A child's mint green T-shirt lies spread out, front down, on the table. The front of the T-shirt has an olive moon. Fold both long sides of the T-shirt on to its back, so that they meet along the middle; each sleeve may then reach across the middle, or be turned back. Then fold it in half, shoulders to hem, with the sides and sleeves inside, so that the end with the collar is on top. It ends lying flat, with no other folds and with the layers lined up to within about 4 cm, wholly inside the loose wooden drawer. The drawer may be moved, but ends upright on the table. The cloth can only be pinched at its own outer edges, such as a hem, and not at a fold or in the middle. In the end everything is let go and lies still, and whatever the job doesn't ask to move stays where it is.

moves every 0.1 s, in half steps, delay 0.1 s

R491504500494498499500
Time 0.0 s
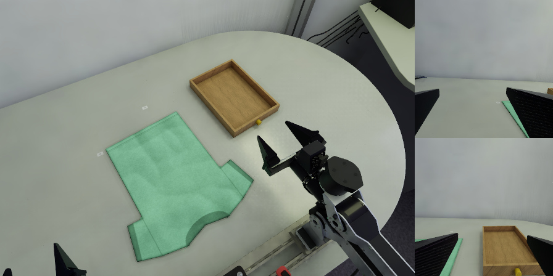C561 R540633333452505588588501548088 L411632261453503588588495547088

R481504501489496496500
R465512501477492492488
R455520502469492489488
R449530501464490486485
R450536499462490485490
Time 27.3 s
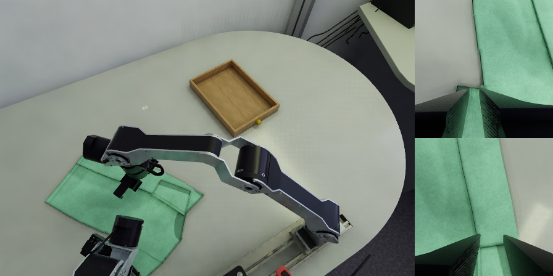C561 R453670316492599514555493583029 L438678268470592526548491587015

R549492556497510498500 L476474518484496488506
R533490544500508500500 L483482513491496492500
R530488540499506502506 L479490516492494491508
R536490546499506502506 L476498514485496487508
R548490562498510499500 L471496518483494486505
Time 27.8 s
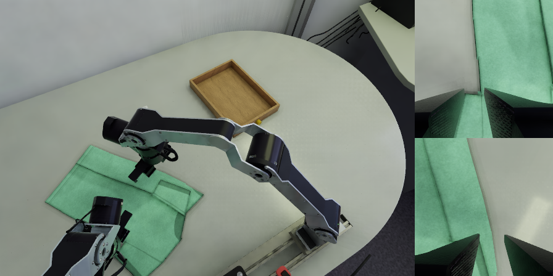C561 R462670326495599512560493579033 L435675271480597514546497588028

R533490544500508500500 L479498513490494490500
R530490540499506502500 L481506512493496489500
R539490545497506501500 L482514511490496485500
R549490563498512499500 L478520510488494484500
R534490545500508500500 L483514506492496491500
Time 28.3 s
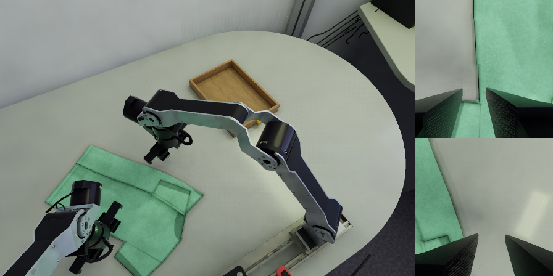C561 R473669337498599510566494575034 L431676274492600505544499590030

R531492538499506502500 L486512504494496494500
R537492544497506501500 L494510503495498493500
R550490561497510501500 L494510503495498493500
R534490545499508502500 L495506501
R531490543499508502505 L495502501
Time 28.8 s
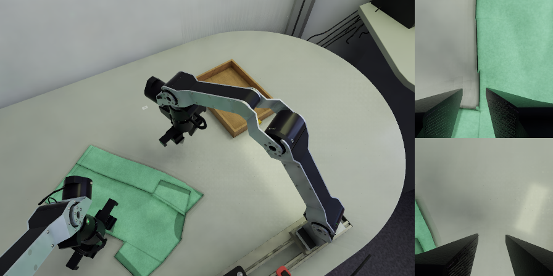C561 R482669347499600507571495571034 L430679274499600500542500591030

R536492546497508501505
R548492562497510501500
R532494546500508500500
R531496543500508500500
R536496550499506502500
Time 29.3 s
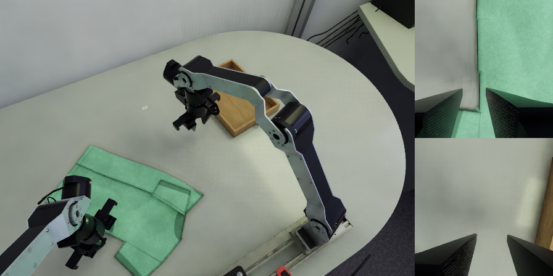C561 R492669358500600505576497564039 L429679275499600500541501591030

R548496564499510502500
R533496547499508502500
R527498538499506502500
R525500537499506502500
R531500543499506502500
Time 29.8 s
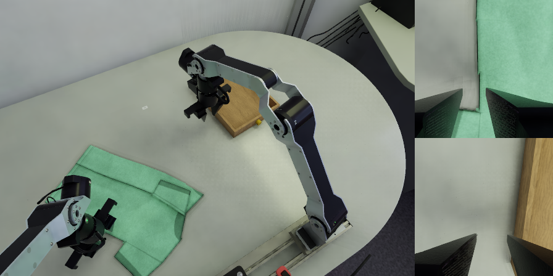C561 R501669368501600502580498559039 L429679275499600500541501591030

R528500539501506503500
R519500531
R509498521
R506496517502502501500
R506496517
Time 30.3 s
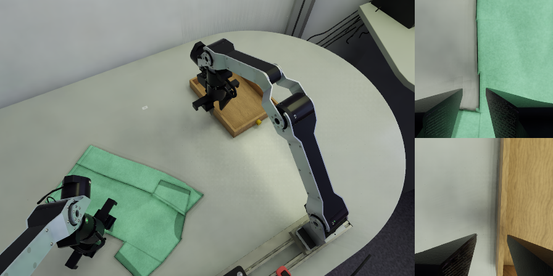C561 R507671374501600501583499556039 L429679275499600500541501591030

R510498519501502503500
R510498519
R509498517500502500500
R507498516
R504496514
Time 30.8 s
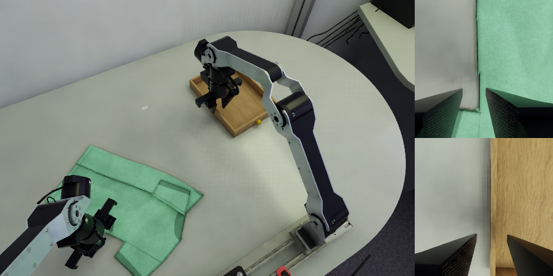C561 R509672377501600499584500554039 L429679275499600500541501591030

R503494511
R501494507
R499494506
R499494506
R499494506
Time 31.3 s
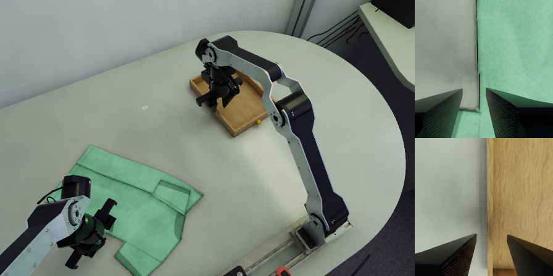C561 R509672377501600499584500554039 L429679275499600500541501591030

R500496504
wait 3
L503504502500498500500
L508508507500496500500
L508508507
L510508510500496500500
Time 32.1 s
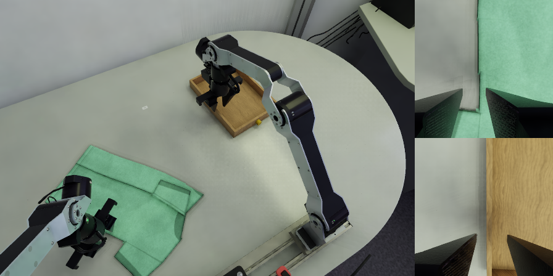C561 R509671378500600500584500554039 L429680275499600499540501592030

L512508511500492500500
L510506510
L508510507
L504514505
L505512503
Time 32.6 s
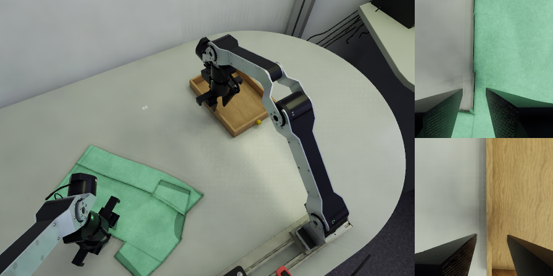C561 R509671378500600500584500554039 L431681276499600498537502593030

L504514500
L503516499
L504516498
L504516498
L504518498
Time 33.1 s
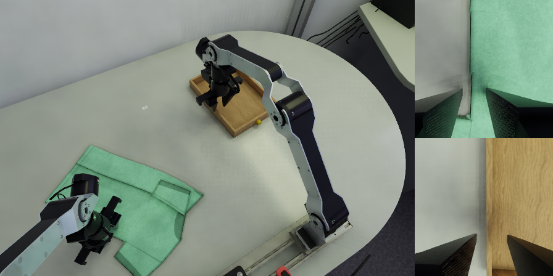C561 R509671378500600500584500554039 L431684277499600499537501593030

L502516497
L500500500500500500500
L500500500
L500500500
hold
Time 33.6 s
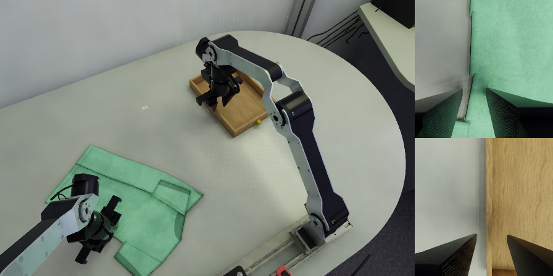C561 R509671378500600500584500554039 L431684278499600500537500593030

hold
R499516495 L503502499500500500469
R498530492 L503502499500500500469
R500532488 L501502498500500500483
R500530491 L500500500502500501488
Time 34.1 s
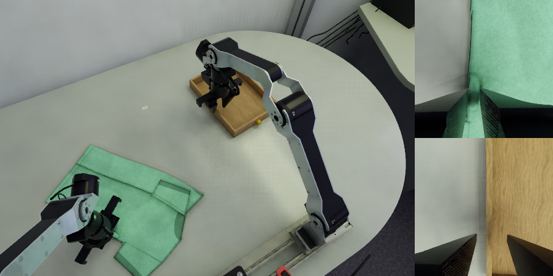C561 R509674378500600501584500554039 L431684278499600500537501593012

R499526495 L502500501502500501488
R499524495 L500500500500500500488
R499522493
R499520495
R499520495
